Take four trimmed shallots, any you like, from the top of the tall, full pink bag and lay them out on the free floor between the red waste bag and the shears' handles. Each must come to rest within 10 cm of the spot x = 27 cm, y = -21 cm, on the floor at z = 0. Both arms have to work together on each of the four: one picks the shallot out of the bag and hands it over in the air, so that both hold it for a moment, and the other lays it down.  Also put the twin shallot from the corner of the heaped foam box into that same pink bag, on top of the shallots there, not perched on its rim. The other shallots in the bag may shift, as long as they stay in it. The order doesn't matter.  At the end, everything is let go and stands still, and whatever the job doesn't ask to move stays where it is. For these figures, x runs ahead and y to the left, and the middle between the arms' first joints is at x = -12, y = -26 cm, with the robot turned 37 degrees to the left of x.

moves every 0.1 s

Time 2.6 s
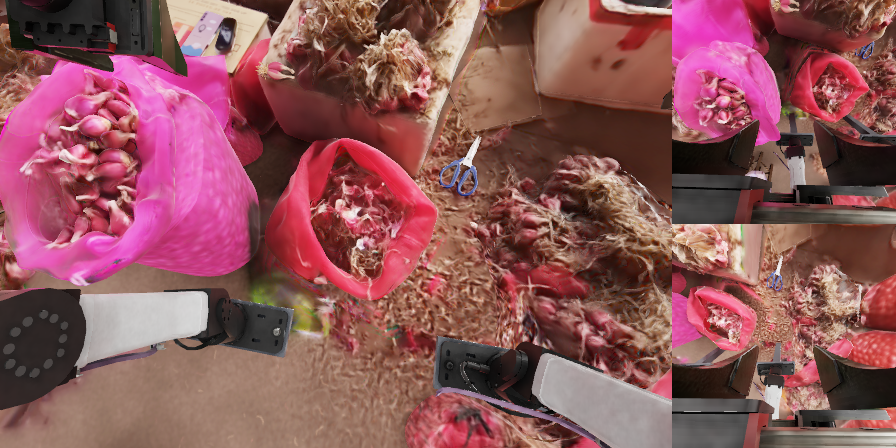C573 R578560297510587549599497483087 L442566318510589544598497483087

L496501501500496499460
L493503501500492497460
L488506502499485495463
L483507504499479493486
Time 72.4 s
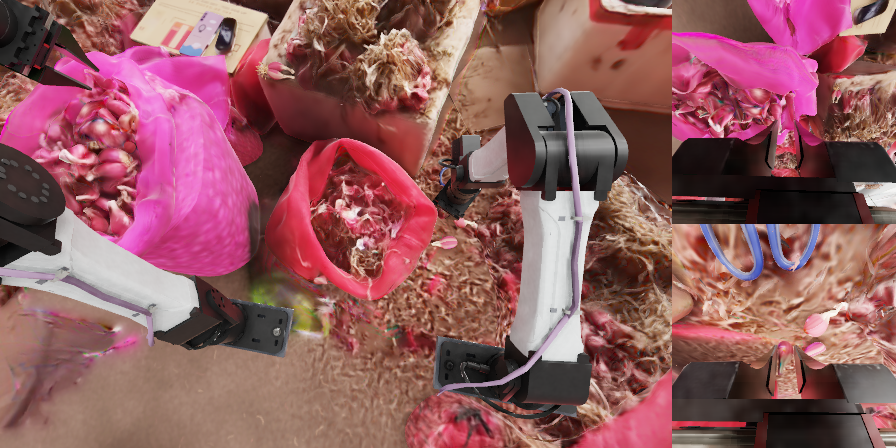C573 R557706320510599511578499437026 L398590335490594532545476586025

R499517500 L495520515503499500500
R500517502 L495519517503499501500
R500513507 L495515517504499501500
R500511509 L493518516503499502500
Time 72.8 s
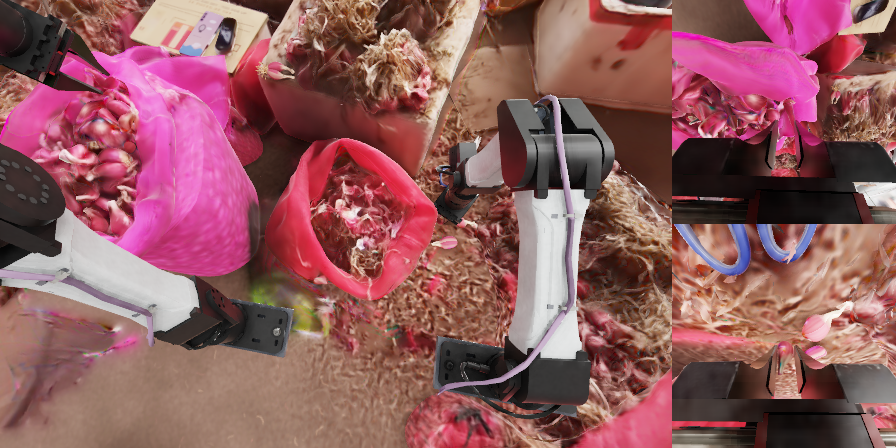C573 R557711318510599509578498437026 L398594337492594534544472585025

R500507509 L491517514502498503500
R500505508 L490516511500499504500
R500503507 L490514506498498504500
R500502507 L491511505498499503500
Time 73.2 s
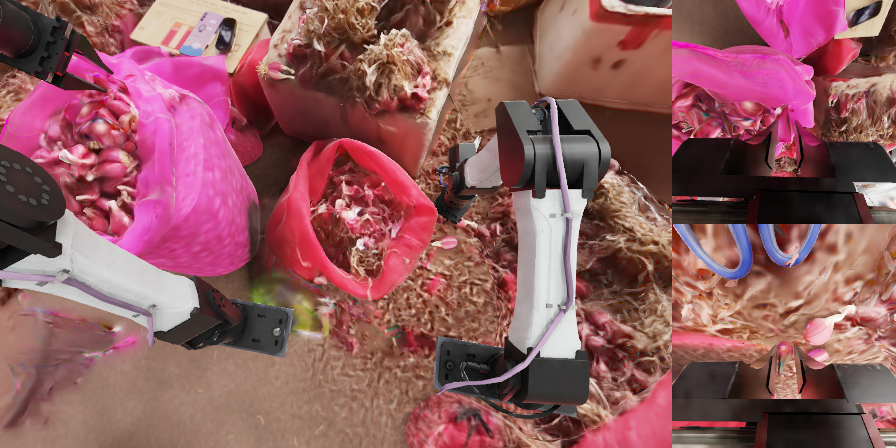C573 R557712319510599510578498437026 L398595339491593536544471585025

R499502507501500500520 L493510505498499502494
R498502507501500500520 L494510505498499502494
R495501508500500500518 L495509504498499501491
R493500506 L497506503499500501494
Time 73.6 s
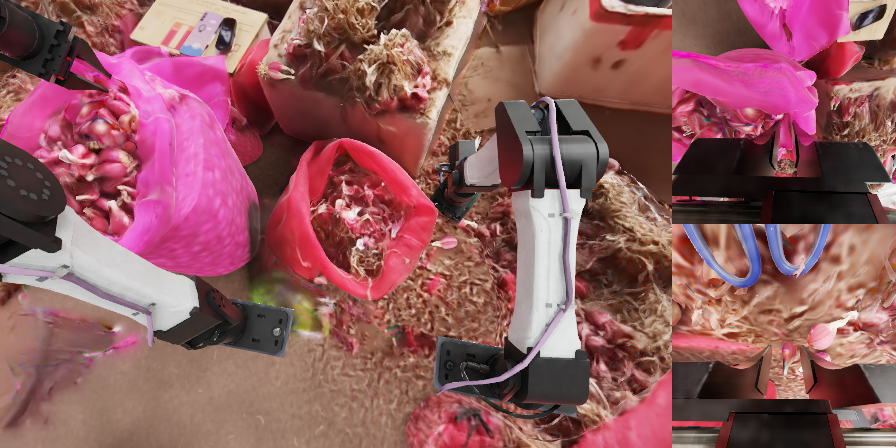C573 R557712322510599512578500437044 L396598339489593534544473586016

R491500504 L499502502
R490500500 L500499501501500500494
R491501497496501500500 L500499500500500500495
R491501496496501501500
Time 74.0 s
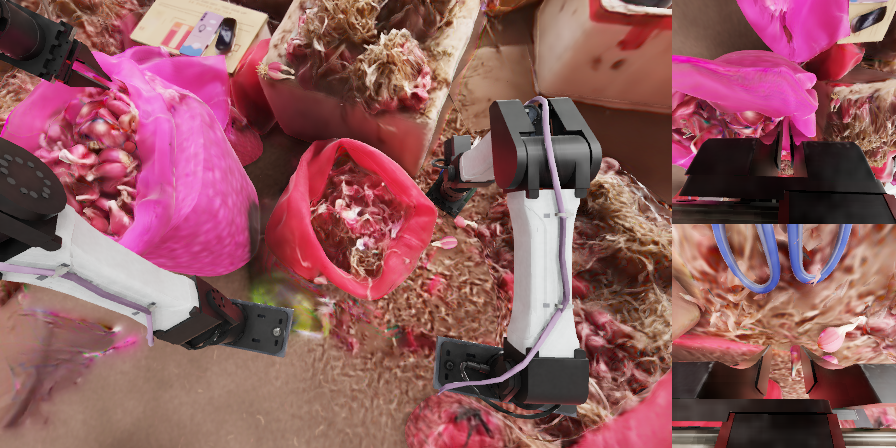C573 R555711325510598514579501438045 L396598340489593535544473586009

R492502494496501501500
R493502492496501501500 L501500500500500500490
R495502491495501501500 L501500500500500500490
R496502491495501501500
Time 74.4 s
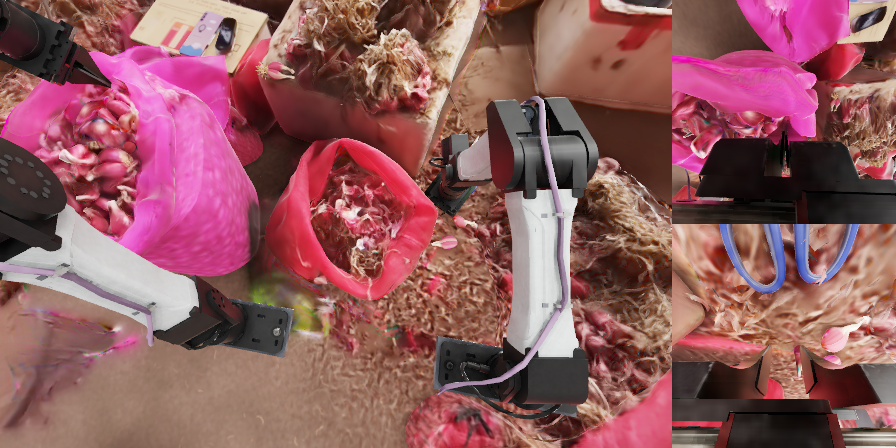C573 R554711326510598515579501438045 L396598340489593535544473586000

R496502491495501501500
R496502491496501501500
R496502491496501501500
R497502491497501500500
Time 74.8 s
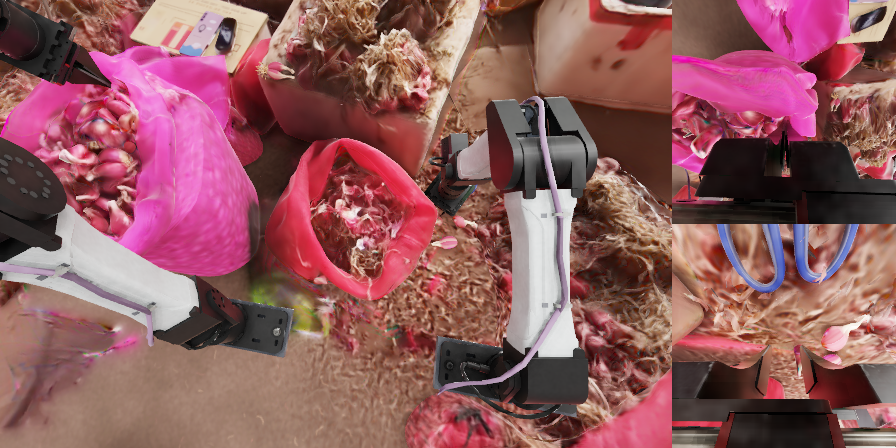C573 R554711326510599513578500438045 L396598340489593535544473586000

R497502492
R497502492
R497502493
R498502493
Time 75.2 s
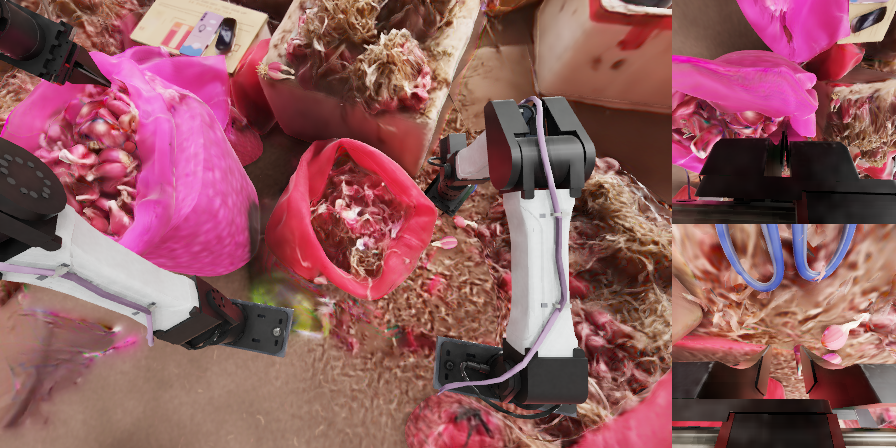C573 R554711325511599513578499437045 L396598340489593535544474586000

R499502493
R499502493
R499502493
R499502494
R499502494
R499502494
R499502494
R499497494 L501495498
R499492494 L501491497
R500480493 L502484494
R501469495 L504477492
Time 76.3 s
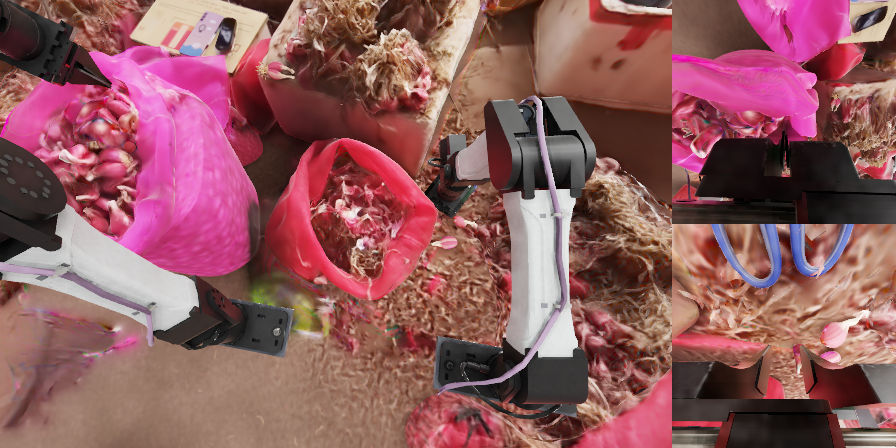C573 R553711324511599512578499437045 L396598340489593534544474586000

R504455498 L505471490500500500525
R507444513504500500500 L506469488500500500525
R509441540512500499500 L506474488500500499519
R509450551516500499500 L506482488
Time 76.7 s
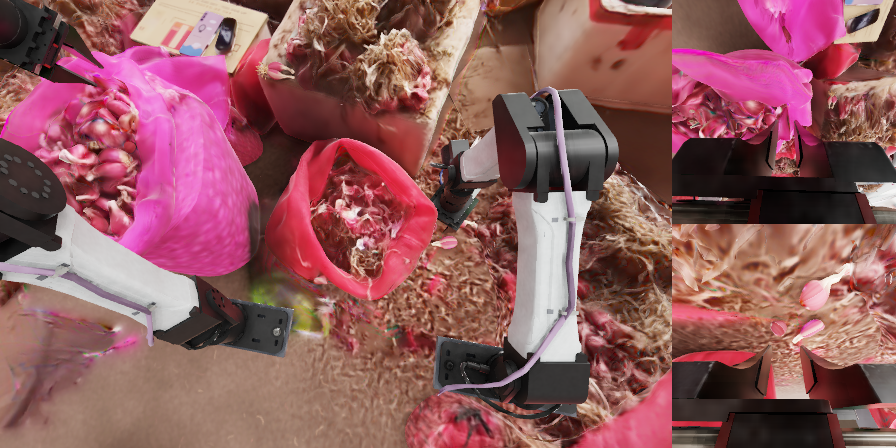C573 R552704311509600497578492438045 L396592339488593535544473586024

R510455547515499498500 L506483489
R512457535513499498500 L506481490
R513454533512499498500 L505479491
R514453538514500498500 L505479492
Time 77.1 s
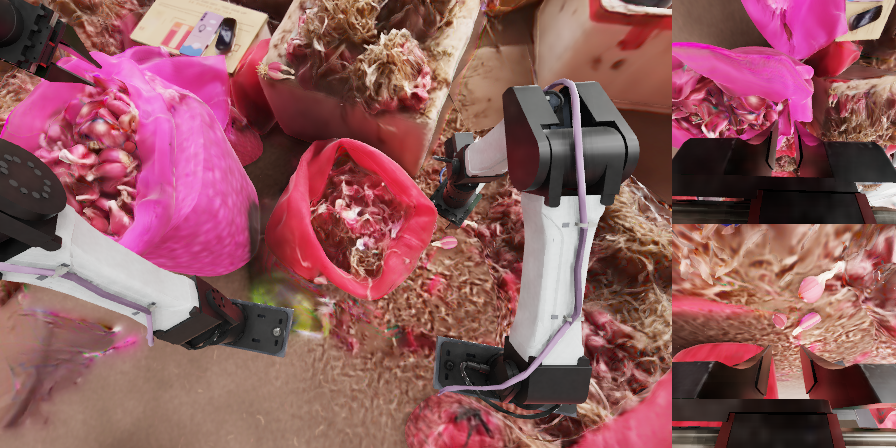C573 R552697312508600498578493438045 L397591338489593534544474586024

R514458542515500498500 L504482492
R513462539514499497500 L504484492
R513466535513499497500 L504485493
R513466535513499497500 L504486493
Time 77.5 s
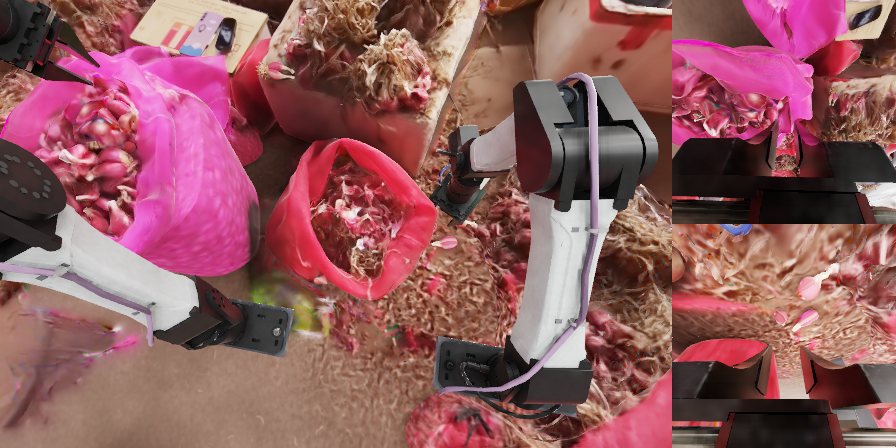C573 R553693313508600499577493437045 L397590337489593534544474586024

R513465536513499497500 L503486494
R514464538514499497500 L503486494
R514463539514499497500 L503487495
R514467538514499497500 L503491496
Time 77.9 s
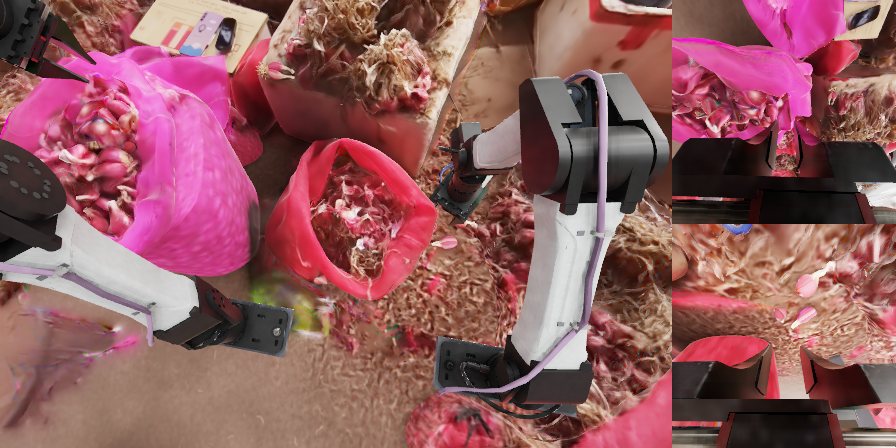C573 R553690313508600499577493437045 L397588337489593534544474586024

R514470537514499497500 L502493497
R513473536514499497500 L501495498
R513473536514499497500 L500497500
R513473538514499497500
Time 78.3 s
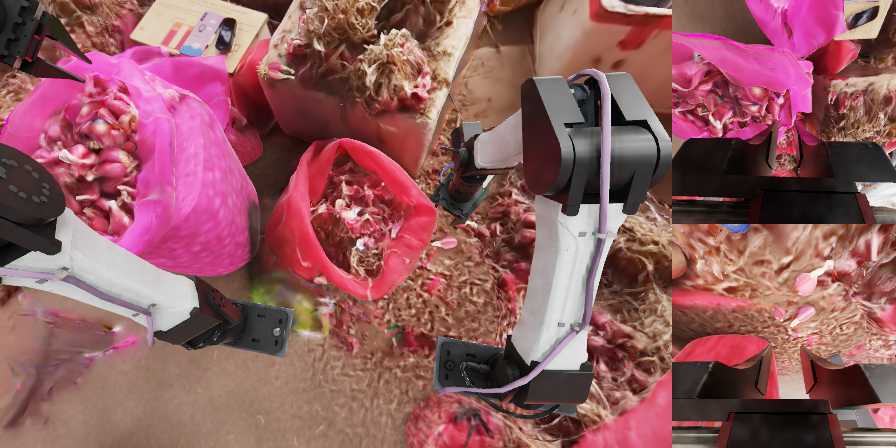C573 R553690312508600498578493437045 L398586335489593534544474586024

R513473539514499497500
R512475537514499497500
R508480532512499497500
R505488524509499498500
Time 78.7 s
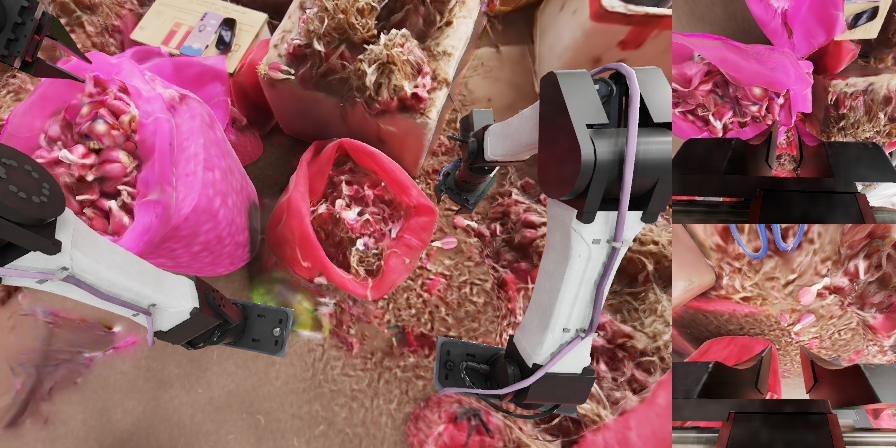C573 R555684319509599507578497437045 L398586335489593534544474586024

R503495516506499498500
R502499510503500499500
R501499507
R501500505
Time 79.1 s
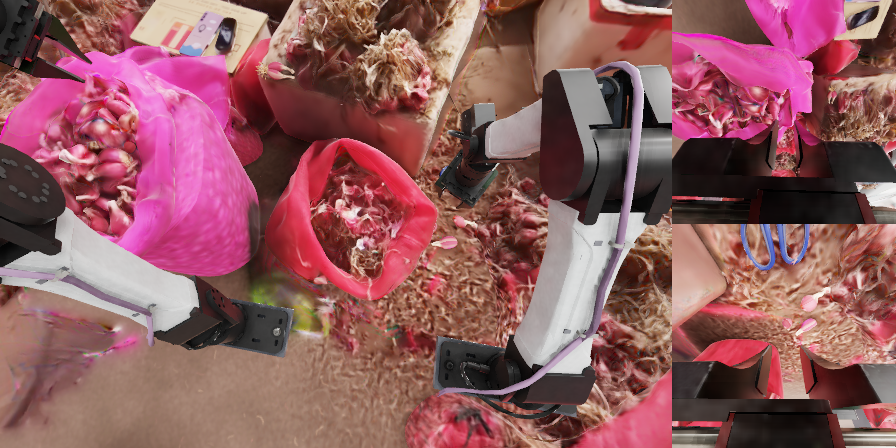C573 R556683322510599510578499438045 L398586335489593534544474586024

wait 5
R499501499
R499501498
R499501498
R499502497
R499502497
R499502498
R499502498
R499502498 L500501500499504501500
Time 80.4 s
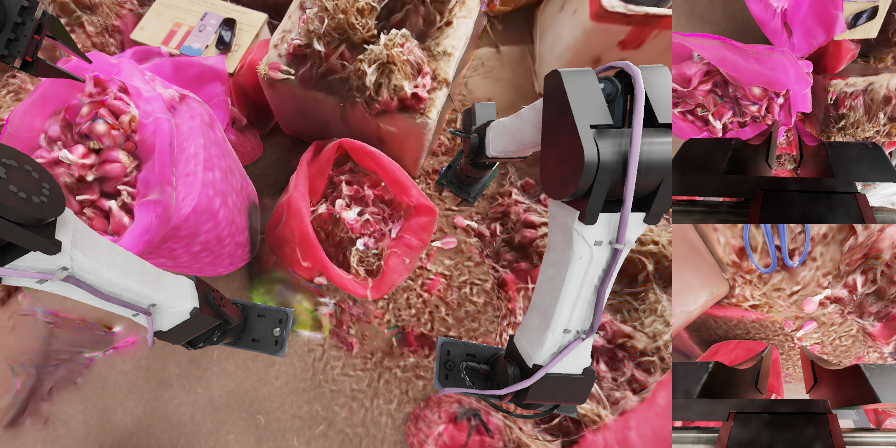C573 R556682323510599511578499438045 L398586335489593535544473586024

R499502498 L501501499498508502500
R499502498 L502501497497515504500
R499501498 L504503496496520505500
R499501498 L505505494494524505500
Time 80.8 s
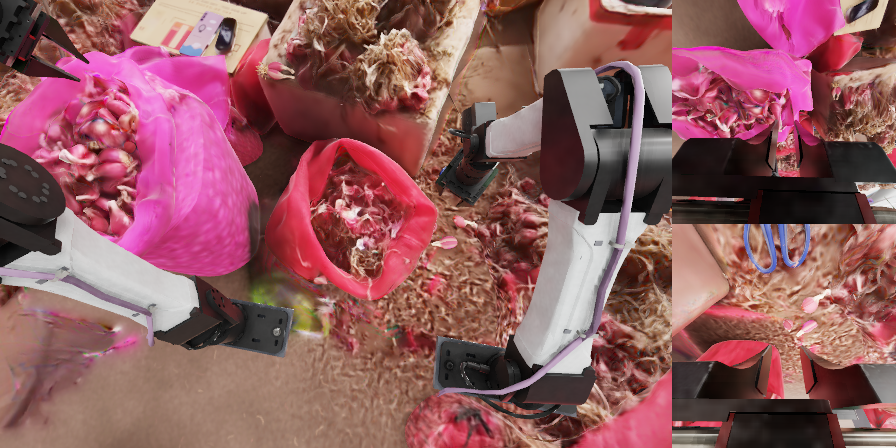C573 R556682323510599511578499438045 L397585335489593536553475581024

R499501498 L506505492493526505500
R499501498 L507505491493527506500
R500501498 L509508490491528505500
R500501498 L510509490490529505500
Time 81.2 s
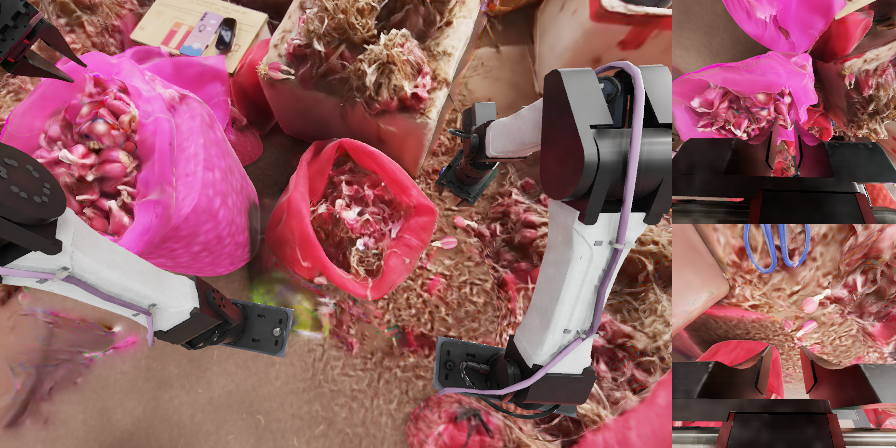C573 R556682323510599511578499438045 L397584335490593536571482567024

R500501498 L511509489490530505500
R500501498 L510509490490530505500
R499501498 L510510489490529505500
R499501498 L509509489490529505500
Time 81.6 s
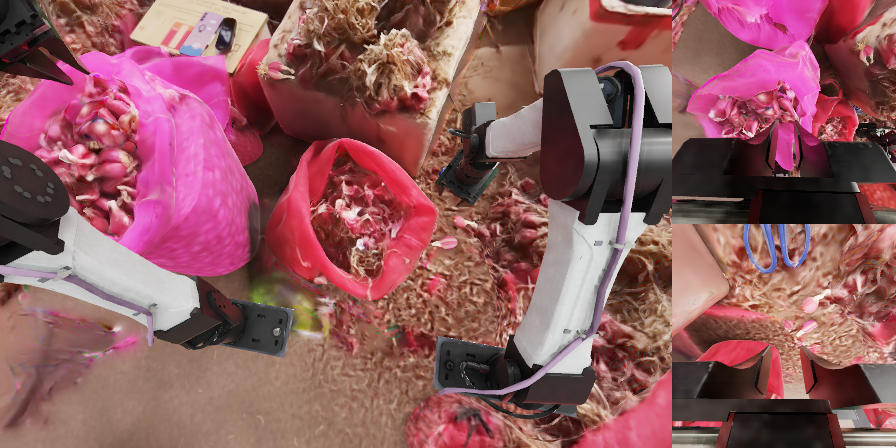C573 R556682323510599511578499438045 L399584333493594533589491544024

R499501498 L509509489490529505500
R500501498 L510509489490529505500
R500501498 L510508488490529505500
R500501498 L510508488490529505500
